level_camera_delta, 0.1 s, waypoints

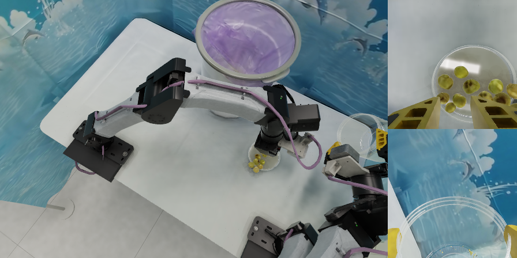R 396 533 202, 12 4 99, 43 -90 -2, 93. L 244 698 249, 26 96 -2, -42 10 -90, 27. Camera 758, 1 92 40, 100 -1 0

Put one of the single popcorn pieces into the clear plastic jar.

R500500500500500499493 L510512493498488502499
